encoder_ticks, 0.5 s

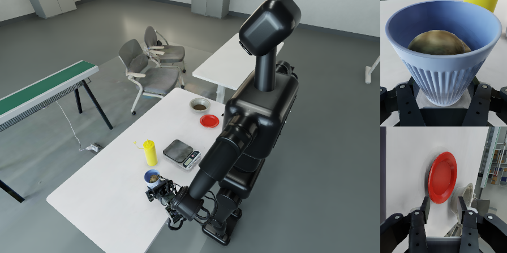R joints 0 -52 8 90 -19 -20 43, 246 -318 74, 80 24 -55, 52 16 84, 46. L joints -14 37 -6 -60 110 42 1, 340 314 28, 83 -30 -47, -34 -94 1, 65. Camera -117 664 1010, 39 -59 -71, -83 -55 0
2047,1453,2137,3068,1834,1822,2534,46,1886,2467,1977,1369,3296,2528,2058,65

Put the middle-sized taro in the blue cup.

2046,1454,2138,3067,1833,1823,2535,46,1906,2458,1935,1381,3314,2513,2043,24
